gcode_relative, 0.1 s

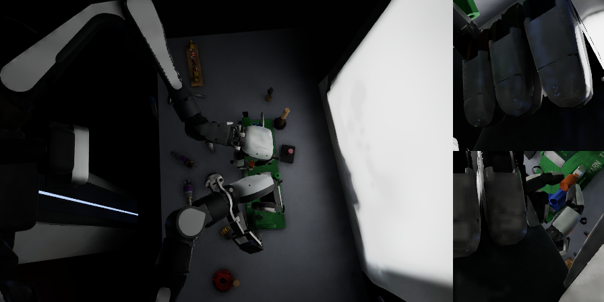R 457 -116 203, 22 -41 -88, -73 -67 12, 89, tips 28 131 70, 31 14 79, 22 72 5, 35 72 -11, 50 70 -24. L 459 58 71, -2 -71 -70, 100 -3 1, 16, tips 38 -92 70, 37 -49 71, 19 -71 12, 34 -70 -2, 41 -78 -26. Camera 358 -130 866, 3 29 -96, 99 -11 0

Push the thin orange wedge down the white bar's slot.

T1 G91 G1 X0.0 Y0.0 Z0.0 A0.0 B0.0 C0.0 S94.2
T2 G91 G1 X0.0 Y0.1 Z-1.6 A0.0 B0.0 C0.0 S0.0
